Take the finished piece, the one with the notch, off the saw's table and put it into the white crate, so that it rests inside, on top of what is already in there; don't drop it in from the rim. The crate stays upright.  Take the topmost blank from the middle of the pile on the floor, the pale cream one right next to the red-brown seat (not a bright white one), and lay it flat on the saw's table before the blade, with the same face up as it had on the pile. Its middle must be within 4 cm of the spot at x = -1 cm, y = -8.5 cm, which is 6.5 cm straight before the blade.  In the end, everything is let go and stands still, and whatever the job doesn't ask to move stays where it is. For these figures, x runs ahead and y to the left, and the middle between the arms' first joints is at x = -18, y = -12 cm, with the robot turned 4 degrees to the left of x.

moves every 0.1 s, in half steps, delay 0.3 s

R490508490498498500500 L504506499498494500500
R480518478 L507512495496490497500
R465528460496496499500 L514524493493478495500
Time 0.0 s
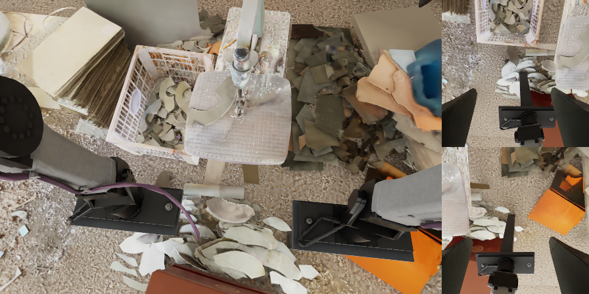C567 R578565331503590544599503487087 L441563344504588548599502489087

R455524450498494498500 L520530490493468493500
R452526446498494498500 L527534485494458491500
R454530446499496496500 L528534481494450491500
R454534446496496497500 L529534479494446491495
R456536446496498497500 L528536481494442491495
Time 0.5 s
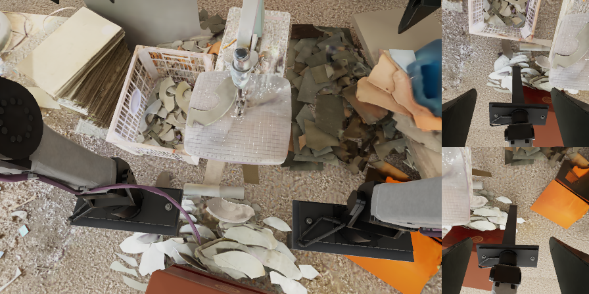C567 R571572323500592538600503493087 L444570343502591541600498500087

R457536449496498497500 L528538483492440488500
R457536449496500497500 L527538485494440489500
R457536449496500497500 L529538485494440489500
R457536451496502497500 L532536484494440491500
R457538451496502497500 L531536486494440491500
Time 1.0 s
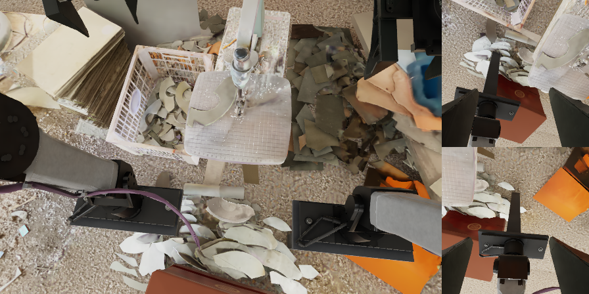C567 R560581311498595532600502500087 L451580338496595531595494532083

R456538453496504497500 L529538487494440491500
R456538453498504498500 L529540487494440491494
R456538453498506498500 L531542488494442491494
R456540453498506500500 L533542488494442491495
R456540455498508500500 L533542488492442490500
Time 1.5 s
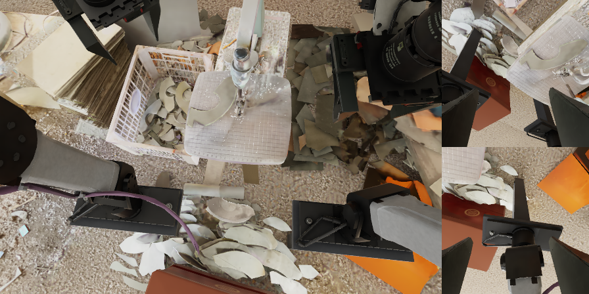C567 R549590299498597525600500508087 L458590334493598519578494562081

R456540455498508500500 L533542488492442488500
R454540454498508500500 L534544491492442488500
R454540456498510500500 L537546489491442486500
R452540456498510502500 L539548489489442486500
R452542456496510501500 L537548489487444485500
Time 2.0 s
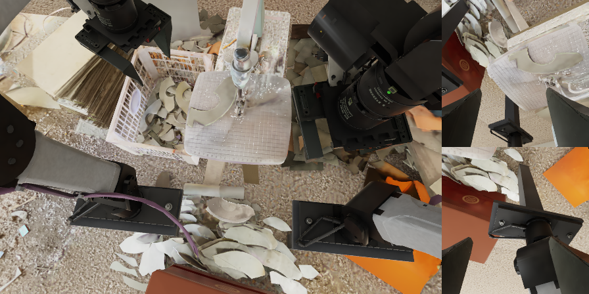C567 R538601285498598519599499516087 L465601330493599508550497586076

R450542453496508501500 L535546489487448485500
R450542453494508501500 L535550489490460488500
R450544451494508501500 L535554489494474491500
R449544449494506501500 L535560489495484493500
R450544445492506500500 L531564486495490495500
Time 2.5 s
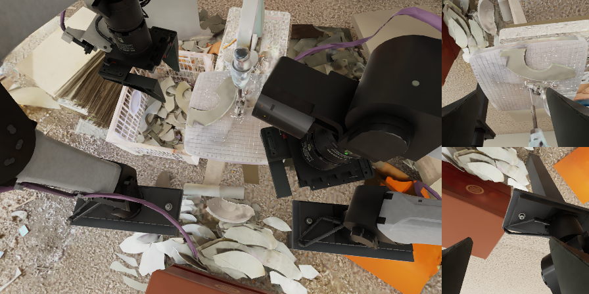C567 R528609276498599515598499520087 L469610329497600501524500597076

R450542445492504500500 L529566485495494497500
R450542445490504500500 L525566485496494499500
R452546446490502500500 L523566486496496499500
R456550446488502500500 L521564488496496499500
R463558450488500498500 L514542489
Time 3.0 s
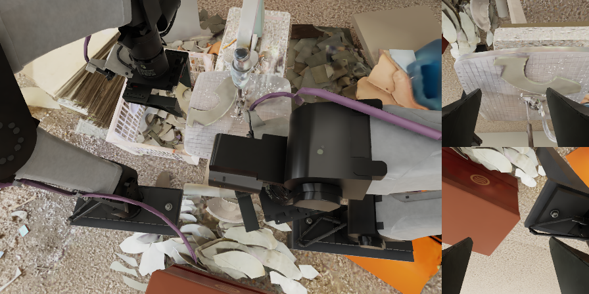C567 R518619265499599510597499524087 L475624327499600500519500598076

R467562453488498498500 L508520489
R474568458491498496500 L505504495
R479570463493500496500 L506502499
R487576473495502495500 L506502499
R492578478 L506502499
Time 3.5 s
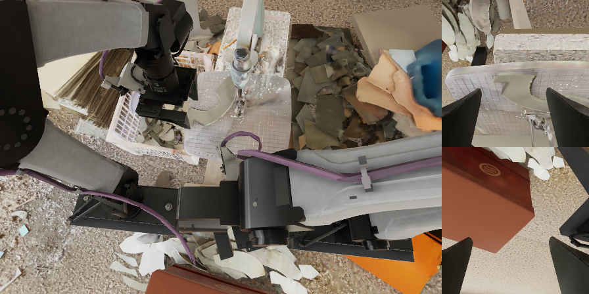C567 R508633255498600503596501528087 L477632326498600499518501598076

R499582485499502496500 L505502497
R502582490 L505502497
R507582493499500496500
R509584496
R509584496497498493500
